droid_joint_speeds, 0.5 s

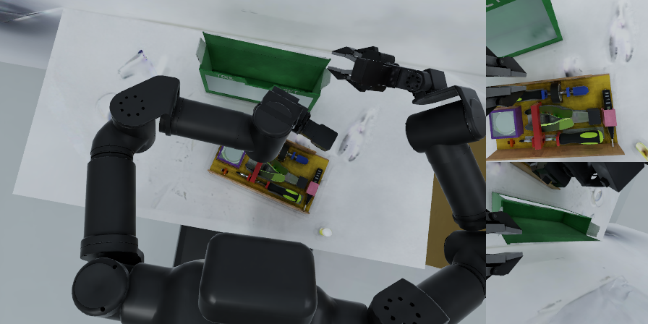R joints -47 -49 39 -108 -11 27 57, 532 -119 317, 34 69 -63, 90 -5 43, 27. L joints 101 164 82 -106 3 71 -68, 394 -20 152, 1 0 -100, -94 34 -1, 14. Camera 153 29 1191, 13 3 -99, 17 -98 0

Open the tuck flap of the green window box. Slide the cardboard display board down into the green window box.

[0.00, 0.00, 0.00, 0.00, 0.00, 0.00, 0.00, 0.76, 0.14, 0.10, 0.04, 0.16, -0.01, 0.14, 0.08, 0.87]
